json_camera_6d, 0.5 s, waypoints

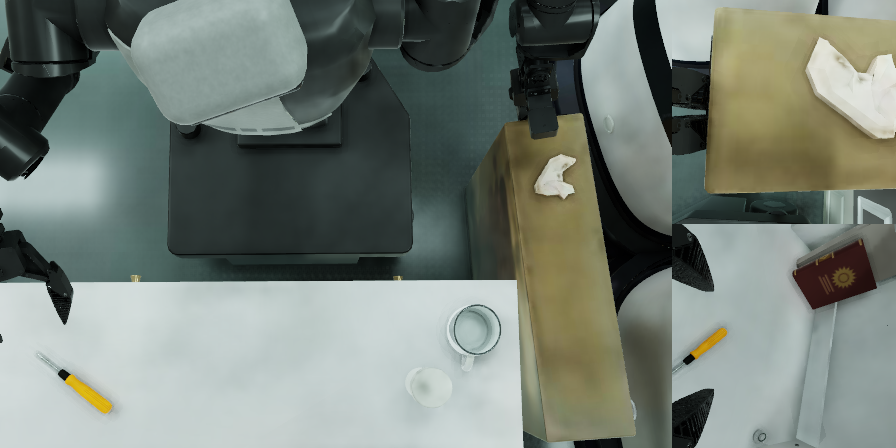R -444 166 1193, 22 85 47, -96 28 -4, 92. L 390 -205 1603, 21 35 91, -98 13 17, 2. Camera 1426, 0 -15 -99
{"right": {"position": [-0.444, 0.166, 1.193], "rotation": [0.166, 0.445, -0.880, -0.960, 0.276, -0.042], "gripper": 0.092}, "left": {"position": [0.390, -0.205, 1.603], "rotation": [0.057, 0.926, -0.373, -0.977, 0.129, 0.172], "gripper": 0.002}}

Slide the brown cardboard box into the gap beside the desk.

{"right": {"position": [-0.444, 0.166, 1.193], "rotation": [0.166, 0.445, -0.880, -0.960, 0.276, -0.042], "gripper": 0.092}, "left": {"position": [0.385, -0.230, 1.609], "rotation": [0.067, 0.940, -0.333, -0.977, 0.129, 0.169], "gripper": 0.004}}
